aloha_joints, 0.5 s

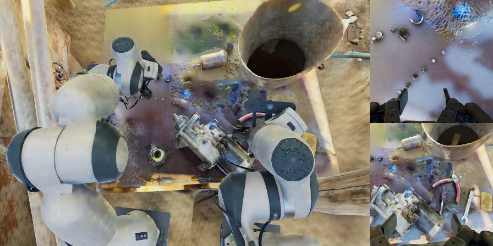R joints 10 -62 5 -163 -1 127 12, 343 -151 388, 44 1 -90, 1 -100 0, 89. L joints 12 18 -8 -126 5 144 44, 560 269 117, 2 1 -100, -69 -72 -2, 61. Camera 94 3 1139, 32 6 -95, 11 -99 -3
[0.216, 0.308, -0.132, -2.197, 0.087, 2.515, 0.773, 0.68, 0.166, -1.077, 0.086, -2.846, -0.021, 2.208, 0.209, 0.99]

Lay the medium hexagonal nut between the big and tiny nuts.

[0.245, 0.291, -0.158, -2.201, 0.079, 2.478, 0.809, 0.67, 0.166, -1.077, 0.086, -2.846, -0.021, 2.208, 0.209, 0.99]
